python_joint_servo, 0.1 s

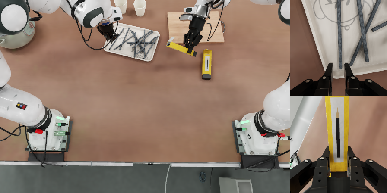R joints -5 49 34 -92 17 91 -86, 387 -187 114, -82 30 -48, 57 44 -70, 30. L joints -19 23 -12 -125 13 147 -12, 487 249 67, 2 3 -100, -48 -88 -3, 22. Camera -222 21 1028, 35 2 -94, 2 -100 -1
right.servo_j([-0.089, 0.861, 0.589, -1.612, 0.298, 1.581, -1.494])
right.gripper.move(0.030)
left.servo_j([-0.326, 0.404, -0.213, -2.181, 0.222, 2.568, -0.207])
left.gripper.move(0.022)

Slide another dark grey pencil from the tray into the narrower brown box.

right.gripper.move(0.000)
left.servo_j([-0.312, 0.480, -0.216, -2.144, 0.197, 2.596, -0.206])
